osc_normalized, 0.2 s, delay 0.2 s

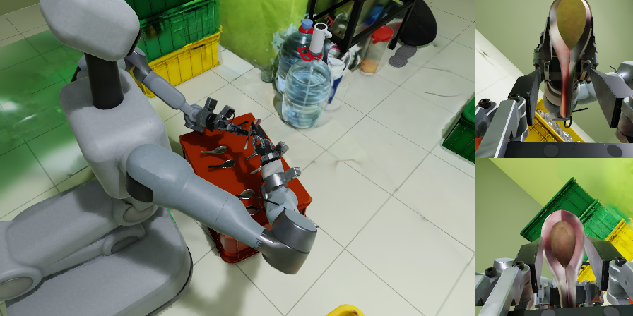R 431 -44 503, 27 93 27, 70 0 -71, 38. L 401 -26 467, 29 -92 28, -71 -1 71, 45. Camera -52 -659 1318, 33 51 -79, 84 -55 0

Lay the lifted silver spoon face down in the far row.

[0.000, 0.000, 0.000, 0.000, 0.000, 0.000, 0.47, 0.002, -0.004, -0.001, 0.000, 0.000, 0.000, 0.13]
